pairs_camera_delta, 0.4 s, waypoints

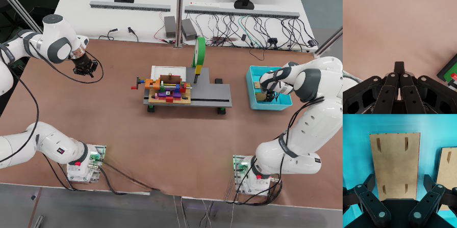R 683 -134 1265, 2 38 92, 5 -92 38, 86. L -448 -218 963, 0 40 92, 85 -48 21, 1. Camera 1113, 1 -41 -91

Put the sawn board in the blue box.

R: position x=-1 y=-34 z=-88 rotation rx=-0.6 ry=-0.1 rz=+0.1 grip=+1 | L: grip=-1
